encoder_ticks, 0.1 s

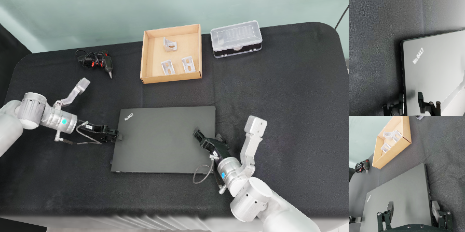R joints 15 47 -53 -101 96 -9 -16, 475 -127 46, 81 40 -43, -3 -70 -72, 70. L joints -70 34 95 -46 -108 63 -22, 488 167 27, -3 -65 -76, -3 -76 65, 27. Camera 136 -222 873, 43 21 -88, 4 -98 -21
2218,2587,1445,904,3143,1944,1864,70,1257,2440,3125,1526,821,2762,1797,27

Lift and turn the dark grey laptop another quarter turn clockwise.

2214,2624,1460,875,3163,1954,1859,70,1228,2473,3162,1495,792,2761,1799,27
